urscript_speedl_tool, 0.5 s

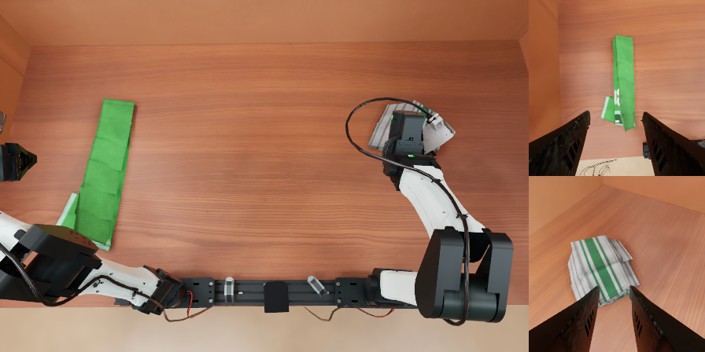R 374 773 340, 58 66 47, 58 7 -81, 40. L -501 602 243, 4 89 45, 100 -1 -7, 62. Camera 890, -1 95 32, 100 1 0

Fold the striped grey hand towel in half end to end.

speedl(in_tool([0.009, 0.009, 0.018, -0.43, -0.30, 0.45]), a=5) # right
rq_move(139) # right
speedl(in_tool([0.000, 0.000, 0.000, 0.00, 0.00, 0.00]), a=5) # left
rq_move(81) # left
